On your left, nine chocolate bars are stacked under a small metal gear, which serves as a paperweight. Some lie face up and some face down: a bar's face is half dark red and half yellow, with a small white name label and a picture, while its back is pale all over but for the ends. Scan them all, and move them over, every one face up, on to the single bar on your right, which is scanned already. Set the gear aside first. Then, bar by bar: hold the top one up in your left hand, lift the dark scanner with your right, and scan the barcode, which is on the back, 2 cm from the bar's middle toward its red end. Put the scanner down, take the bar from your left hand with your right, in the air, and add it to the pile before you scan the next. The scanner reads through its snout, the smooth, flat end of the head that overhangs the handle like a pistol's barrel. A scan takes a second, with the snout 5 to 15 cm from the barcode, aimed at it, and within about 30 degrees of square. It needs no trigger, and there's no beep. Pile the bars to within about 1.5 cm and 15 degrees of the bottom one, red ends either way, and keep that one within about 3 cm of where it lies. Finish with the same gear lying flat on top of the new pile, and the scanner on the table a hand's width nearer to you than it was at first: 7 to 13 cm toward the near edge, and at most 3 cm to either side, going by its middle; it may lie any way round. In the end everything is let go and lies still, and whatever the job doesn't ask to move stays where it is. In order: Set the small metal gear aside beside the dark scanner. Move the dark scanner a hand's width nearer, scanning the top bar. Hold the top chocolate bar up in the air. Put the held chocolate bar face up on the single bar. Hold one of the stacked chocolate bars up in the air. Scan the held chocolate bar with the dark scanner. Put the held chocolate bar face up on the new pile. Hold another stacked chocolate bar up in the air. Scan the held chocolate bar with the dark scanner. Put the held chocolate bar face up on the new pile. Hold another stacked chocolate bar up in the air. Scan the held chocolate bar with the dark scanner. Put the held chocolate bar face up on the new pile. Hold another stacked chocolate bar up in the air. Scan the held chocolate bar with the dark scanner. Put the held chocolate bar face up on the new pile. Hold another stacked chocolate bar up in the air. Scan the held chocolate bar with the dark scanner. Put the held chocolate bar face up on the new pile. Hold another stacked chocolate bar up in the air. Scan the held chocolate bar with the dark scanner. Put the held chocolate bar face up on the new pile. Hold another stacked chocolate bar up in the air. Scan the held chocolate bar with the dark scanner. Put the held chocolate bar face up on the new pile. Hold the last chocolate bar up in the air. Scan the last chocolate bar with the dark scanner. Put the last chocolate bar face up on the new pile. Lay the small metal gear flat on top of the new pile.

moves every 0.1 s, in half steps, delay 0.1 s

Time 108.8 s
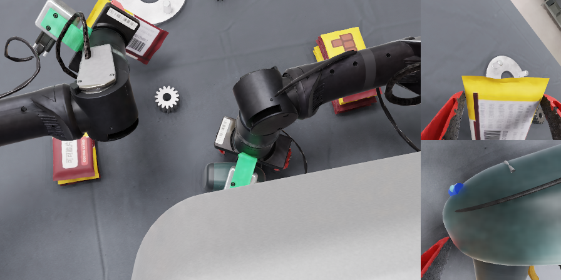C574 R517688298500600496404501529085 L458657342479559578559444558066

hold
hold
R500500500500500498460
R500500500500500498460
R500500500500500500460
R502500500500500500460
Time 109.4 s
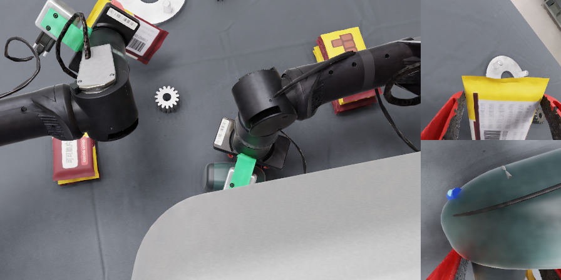C574 R517688298499600496404501528048 L458657342479559578559444558066

R502500500500500498460
R502500500500500498460
R500500502500500500460
R500492500
R500484500
R493458505493514503490
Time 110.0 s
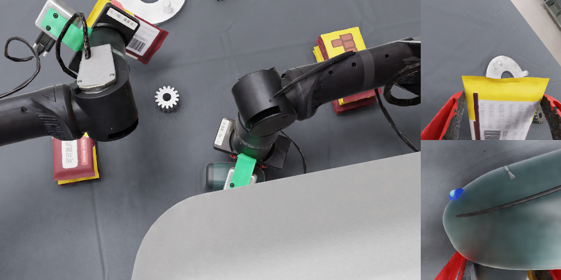C574 R517688297500600496404501529044 L458657342479559578559444558066

R486432507487524505490
R464418523476548509490
R455416529463570509490
R447418536453580500490
R445416535446582495490
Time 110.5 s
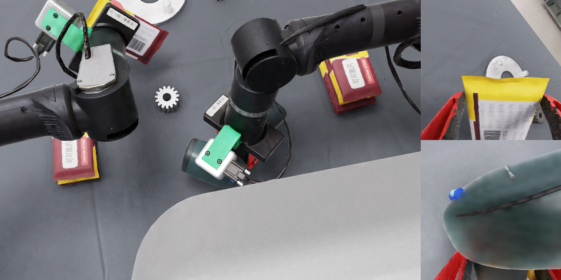C574 R510674296491595470423512563044 L458657342479559578559444558066

R443418535445578488490
R442420524444572486490
R451438518458550487490
R465456513471530492490
R479474504485514495490
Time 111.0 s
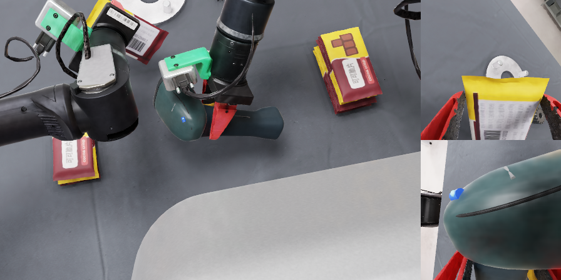C574 R499659301474576441474553581044 L458657342479559578559444558066

R492486500496504499490
R496490499
R498490502
R497490503
R498490502
R498492502
R500494502
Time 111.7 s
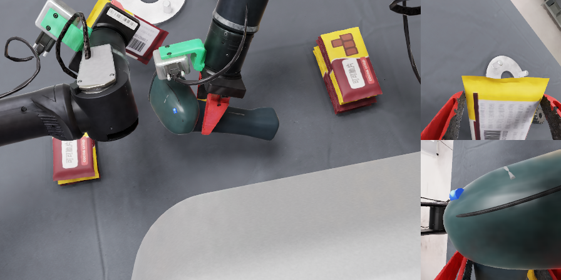C574 R498657302472574439478557579044 L458657342479559578559444558066

hold
hold
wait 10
R502506498504496501490
R507510497509492504490
R522528494528472510490
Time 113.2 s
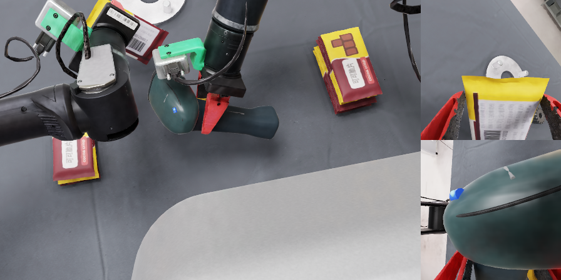C574 R498656302473575440476555580044 L458657342479559578559444558066

R535546491544454516490
R548560488554436514490
R557572484561426513490
R558576480558418506490
R560578478553416499490
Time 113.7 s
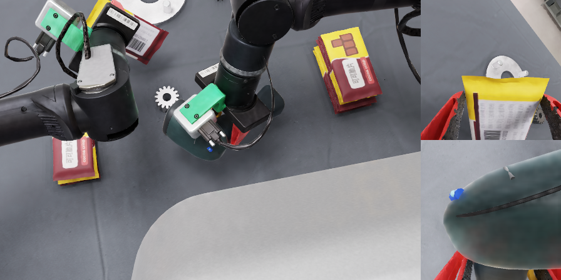C574 R507668301487594470430512570044 L458657342479559578559444558066

R548582478541430492490
R538588475529444490490
R521574480516470493490
R509554477502488498490
R501530486
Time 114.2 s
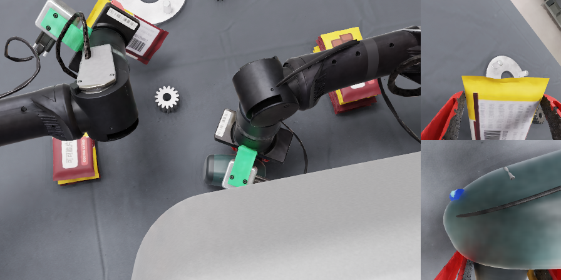C574 R517686299500600496405501531044 L458657342479559578559444558066

R499516496
R500508498
R498506500
R498506500
R498506500
R498504500
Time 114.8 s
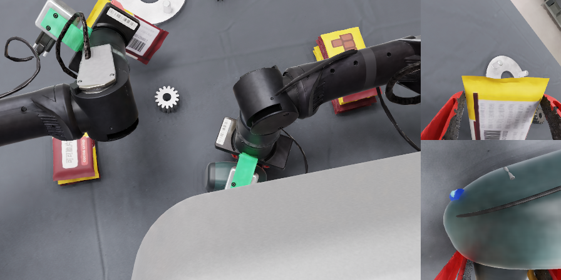C574 R517688298500600495404502529044 L458657342479559578559444558066

R498504498
hold
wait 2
R500500500502500500540
R500498500502500500540
R500474500500500498538 L504496499497506497490
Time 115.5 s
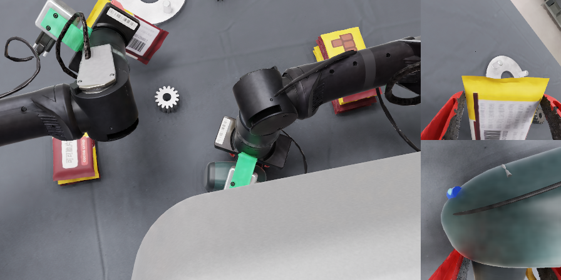C574 R517688298500600496404501529060 L458657342479559578559444558066

R502450500498500498518 L507494497493512496490
R497416503503500505500 L518478492481532486490
R498396510506500510500 L522466484468546477490
R494394511511502533500 L523450480463552463490
R492402517517506555500 L527446479459552452490
